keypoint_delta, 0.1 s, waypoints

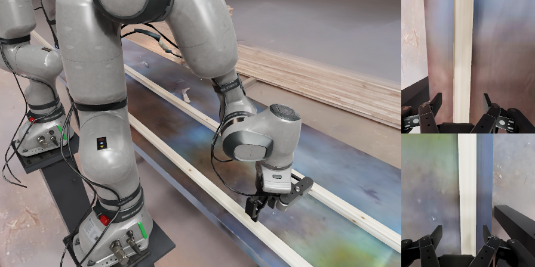R 181 679 542, -1 100 1, -77 -1 -63, 74. L -514 686 1368, 0 100 0, 76 1 65, 74. Camera 756, 0 59 81, 100 0 0

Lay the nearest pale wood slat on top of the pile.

R490503495502500499506501495 L495497495498499496503499503
